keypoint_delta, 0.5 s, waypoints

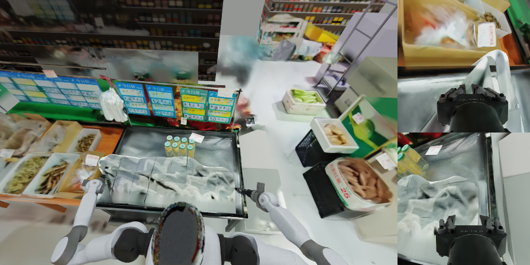R 309 1186 433, -31 79 52, 93 37 -1, 62. L -746 1244 542, -32 76 56, 25 -51 83, 17. Camera 1323, 1 77 63, 100 -1 0

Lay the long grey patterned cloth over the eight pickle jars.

R503508510503504494489502491 L488507501502516480512498506
